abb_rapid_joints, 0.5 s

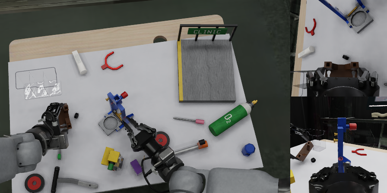R joints -27 51 -59 103 47 9 40, 485 41 67, 82 51 -26, 52 -85 0, 12. L joints -50 -51 134 -103 -50 5 -15, 529 229 44, 55 -26 -79, -82 -1 -57, 79. Camera 107 29 1270, 35 -5 -94, -14 -99 0
T_ROB_R: MoveAbsJ [-27.2,50.5,-58.8,102.5,47.0,9.4,39.7], vmax, fine, tool0;
T_ROB_R: g_MoveTo 12.0;
T_ROB_L: MoveAbsJ [-50.2,-51.4,134.1,-103.3,-49.7,4.6,-14.6], vmax, fine, tool0;
T_ROB_L: g_MoveTo 78.7;

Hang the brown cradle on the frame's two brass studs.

T_ROB_R: g_MoveTo 0.0;
T_ROB_L: MoveAbsJ [-51.3,-53.9,138.6,-106.9,-30.8,8.2,-23.2], vmax, fine, tool0;
T_ROB_L: g_MoveTo 37.4;
